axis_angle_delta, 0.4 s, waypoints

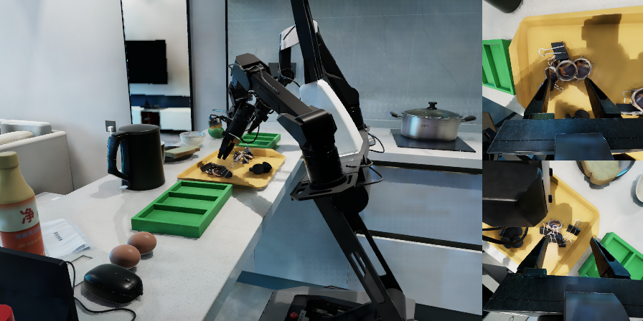R 342 -133 121, 48 38 -79, 62 -79 0, 72. L 361 62 56, 32 40 -86, 18 -91 -36, 58. Camera -152 1132 389, 37 -89 -28, -92 -38 0

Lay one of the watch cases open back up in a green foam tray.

right position: 0.0 -0.1 0.0; rotation: -0.69 0.19 0.70 0.1; gripper: 7.1
left position: 0.8 1.2 -2.2; rotation: 0.39 0.60 0.69 0.6; gripper: 5.8
